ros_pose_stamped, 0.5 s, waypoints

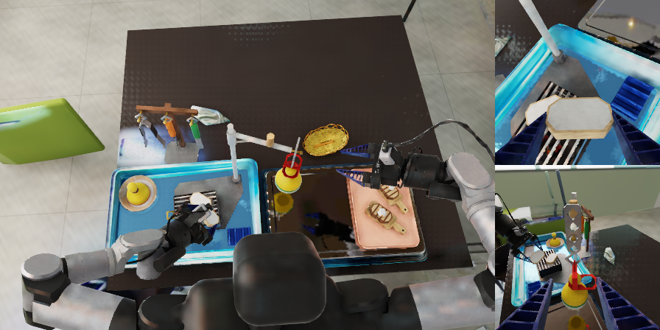R 389 -249 416, 34 91 -24, 94 -35 1, 54. L 333 146 160, 53 -51 -68, -79 -58 -18, 78. Camera 6 25 1356, 38 -2 -92, -7 -100 -1
right_pose: {position: {x: 0.3891, y: -0.2492, z: 0.4165}, orientation: {x: -0.645, y: -0.453, z: -0.507, w: 0.350}}
right_gripper: {position: 0.0544}
left_pose: {position: {x: 0.3334, y: 0.1461, z: 0.1598}, orientation: {x: 0.802, y: -0.444, z: 0.385, w: 0.104}}
left_gripper: {position: 0.0777}

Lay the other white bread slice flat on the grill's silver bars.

right_pose: {position: {x: 0.3891, y: -0.2491, z: 0.4166}, orientation: {x: -0.645, y: -0.453, z: -0.507, w: 0.349}}
right_gripper: {position: 0.0546}
left_pose: {position: {x: 0.3442, y: 0.1862, z: 0.1475}, orientation: {x: 0.782, y: -0.331, z: 0.504, w: 0.160}}
left_gripper: {position: 0.0708}
